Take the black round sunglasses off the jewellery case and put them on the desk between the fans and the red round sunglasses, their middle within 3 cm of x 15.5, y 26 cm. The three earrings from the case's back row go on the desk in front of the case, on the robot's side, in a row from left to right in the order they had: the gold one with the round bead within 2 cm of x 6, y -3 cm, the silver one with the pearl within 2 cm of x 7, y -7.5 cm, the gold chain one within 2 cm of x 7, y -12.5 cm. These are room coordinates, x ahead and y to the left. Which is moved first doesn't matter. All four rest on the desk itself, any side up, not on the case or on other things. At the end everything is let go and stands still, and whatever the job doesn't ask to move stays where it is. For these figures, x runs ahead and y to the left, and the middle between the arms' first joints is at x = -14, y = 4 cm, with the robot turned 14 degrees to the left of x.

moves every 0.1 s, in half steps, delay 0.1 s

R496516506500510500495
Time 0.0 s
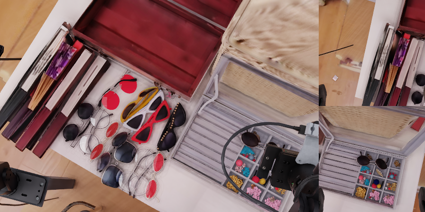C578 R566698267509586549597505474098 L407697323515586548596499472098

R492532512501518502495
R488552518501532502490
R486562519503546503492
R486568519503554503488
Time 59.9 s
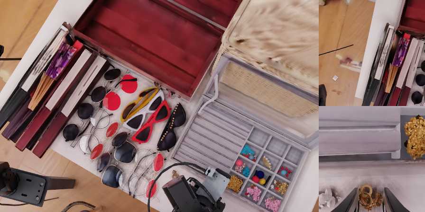C578 R533771247526590534586494449026 L407697323515586548596499472098

hold
hold
hold
hold
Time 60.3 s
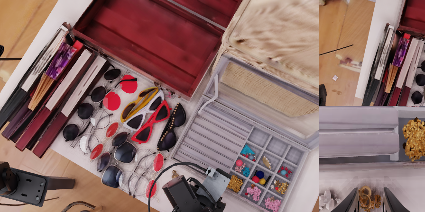C578 R533771247527590534586494449026 L407697323515586548596499472098

hold
R494482507509500505500
R490466513515500509500
R493438509509500505500
R499418503496500500500
R485400515497498503518
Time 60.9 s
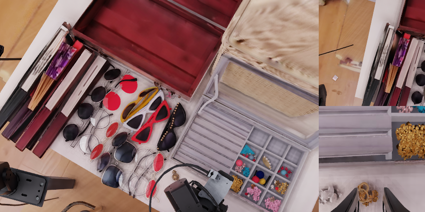C578 R534766246527590535585495448026 L407697323515586548596499472098

R468394526502496510518
R459400521500494515532
R450406516497492519524
R449426512498492520524
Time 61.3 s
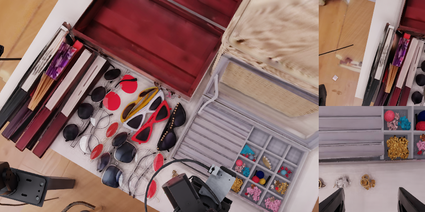C578 R532750247526591534586495449061 L407697323515586548596499472098

R451442512499494518513
R466466505497496514506
R474478504498496512500
R481488501497496508500
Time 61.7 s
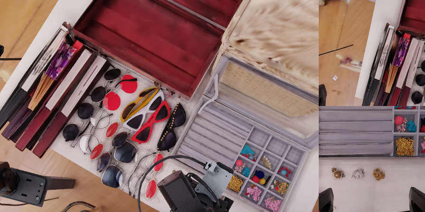C578 R527742249520592534587500450079 L407697323515586548596499472098

R484488502499498507500
R484486502499498507500
R484486504499498507500
R486490503
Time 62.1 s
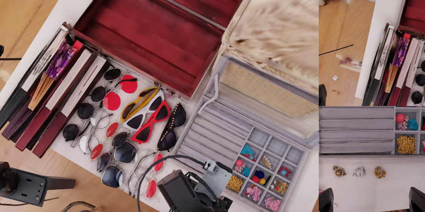C578 R526742249518592533587500451079 L407697323515586548596499472098

R492496501
R496498500
hold
hold
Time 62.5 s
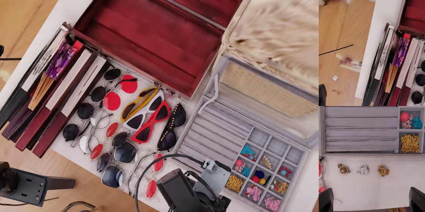C578 R525741249516593533587502451079 L407697323515586548596499472098

hold
hold
hold
hold
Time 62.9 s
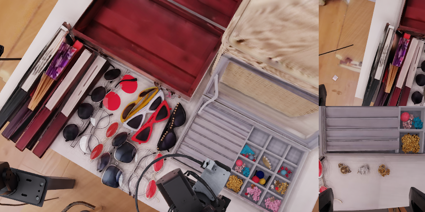C578 R525741249516593533587502451079 L407697323515586548596499472098

hold
hold
hold
hold
